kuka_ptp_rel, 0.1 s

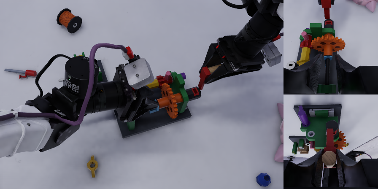R joints 7 115 104 -83 -16 79, 350 -176 154, -10 27 -96, -95 -31 1, 22. L joints -39 97 45 34 32 8, 298 -44 135, 30 -92 -26, -95 -31 2, 26. Camera 3 12 706, 47 -5 -88, -1 -100 5

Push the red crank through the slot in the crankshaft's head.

R: PTP_REL {A1 0.07, A2 0.01, A3 0.28, A4 -0.12, A5 0.04, A6 0.02}
R: GRIP(0.0)
L: GRIP(25.8)
